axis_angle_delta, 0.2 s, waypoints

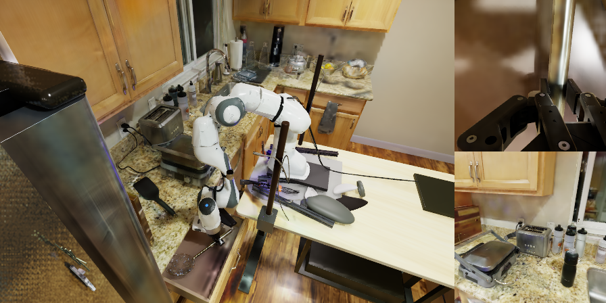R 197 418 -135, -3 -13 -99, -87 49 -3, 20. Camera -88 961 964, 29 -71 -64, -92 -38 0

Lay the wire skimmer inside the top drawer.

position: 0.0 0.0 0.0; rotation: -0.14 0.13 0.98 0.2; gripper: 0.0
